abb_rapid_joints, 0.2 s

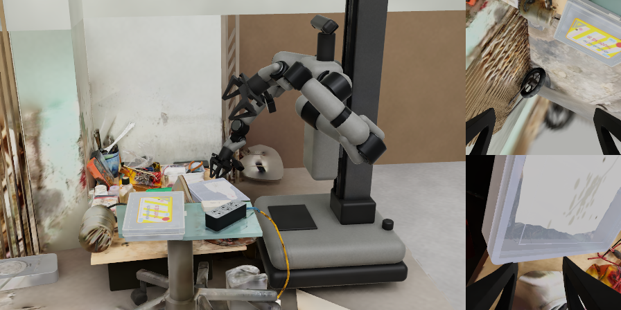R joints -7 74 -43 -87 -57 -17 2, 340 -381 50, 48 25 -84, 61 58 53, 41. L joints 31 67 93 -140 11 -54 -76, 339 261 534, 74 -21 -64, -12 90 -43, 89. Camera 489 1797 946, -10 -93 -34, -99 10 0
T_ROB_R: MoveAbsJ [-6.8,73.9,-43.0,-86.6,-57.2,-16.6,1.7], vmax, fine, tool0;
T_ROB_R: g_MoveTo 41.1;
T_ROB_L: MoveAbsJ [30.7,66.8,93.1,-139.5,10.5,-53.7,-76.5], vmax, fine, tool0;
T_ROB_L: g_MoveTo 89.2;

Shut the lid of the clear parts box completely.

T_ROB_R: MoveAbsJ [-6.7,73.6,-43.1,-86.5,-57.2,-17.0,1.6], vmax, fine, tool0;
T_ROB_R: g_MoveTo 41.9;
T_ROB_L: MoveAbsJ [26.6,65.2,83.9,-138.1,7.5,-48.2,-73.8], vmax, fine, tool0;
